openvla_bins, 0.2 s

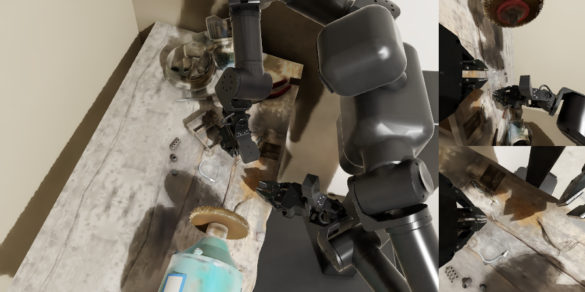R 46 18 1321, 1 54 84, -94 30 -18, 5. L 122 122 1196, -85 -29 44, 50 -73 47, 16. Camera 1149, 0 -54 -84

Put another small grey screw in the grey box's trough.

112 104 122 129 120 114 0 128 128 128 128 128 128 39
